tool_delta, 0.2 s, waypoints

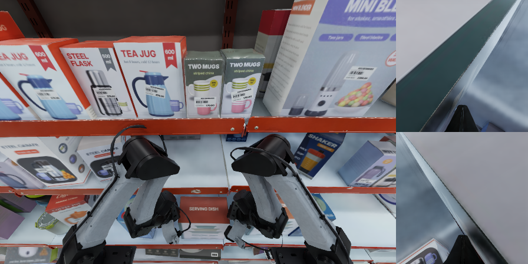R 139 697 271, -37 82 44, -83 -50 24, 0. L -98 697 274, 38 81 46, -84 50 -19, 0. Camera 883, 0 64 77, 100 1 0

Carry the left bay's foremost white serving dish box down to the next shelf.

R503492500506503503500 L506509513503505494500
